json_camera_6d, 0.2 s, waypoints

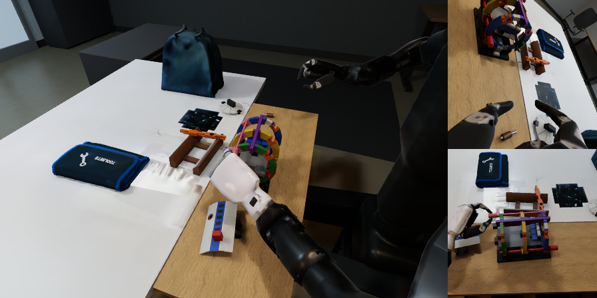R 266 -225 886, -78 62 -3, -61 -78 -12, 26, tips 9 92 176, 9 139 189, -6 89 119, -24 94 123, -44 99 121. L 24 17 660, -10 -33 94, -69 -66 -30, 14, tips -13 106 175, -12 145 178, 3 103 116, 23 104 115, 41 111 118. Camera 570, 0 -77 -63
{"right": {"position": [0.266, -0.225, 0.886], "rotation": [0.101, 0.075, -0.992, -0.614, -0.780, -0.122], "gripper": 0.026, "thumb": [0.009, 0.092, 0.176], "index": [0.009, 0.139, 0.189], "middle": [-0.006, 0.089, 0.119], "ring": [-0.024, 0.094, 0.123], "little": [-0.044, 0.099, 0.121]}, "left": {"position": [0.024, 0.017, 0.660], "rotation": [-0.721, 0.675, 0.156, -0.686, -0.662, -0.303], "gripper": 0.014, "thumb": [-0.013, 0.106, 0.175], "index": [-0.012, 0.145, 0.178], "middle": [0.003, 0.103, 0.116], "ring": [0.023, 0.104, 0.115], "little": [0.041, 0.111, 0.118]}}

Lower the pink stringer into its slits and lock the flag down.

{"right": {"position": [0.266, -0.225, 0.886], "rotation": [0.099, 0.075, -0.992, -0.615, -0.779, -0.121], "gripper": 0.030, "thumb": [0.009, 0.092, 0.176], "index": [0.009, 0.138, 0.189], "middle": [-0.006, 0.089, 0.119], "ring": [-0.024, 0.094, 0.123], "little": [-0.044, 0.099, 0.121]}, "left": {"position": [0.025, 0.020, 0.663], "rotation": [-0.717, 0.678, 0.161, -0.689, -0.656, -0.306], "gripper": 0.000, "thumb": [-0.013, 0.105, 0.175], "index": [-0.012, 0.145, 0.178], "middle": [0.003, 0.103, 0.116], "ring": [0.023, 0.104, 0.115], "little": [0.041, 0.111, 0.118]}}
